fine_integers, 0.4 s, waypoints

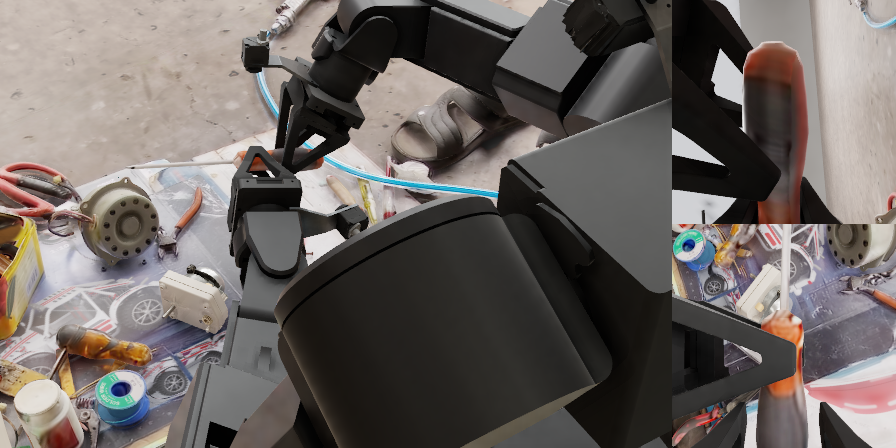R 577 -11 174, 4 57 -82, 94 -30 -17, 39. L 585 23 173, 93 -35 10, 14 10 -98, 20. Camera -296 421 945, 65 -37 -67, -49 -87 0
57700,-1120,17435,-21587,-14914,-5062,3916,58534,2339,17263,-8404,14203,-14160,2039

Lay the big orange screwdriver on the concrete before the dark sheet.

57790,-1237,17865,-21606,-14823,-4981,3984,58530,2331,17267,-8391,14206,-14156,0
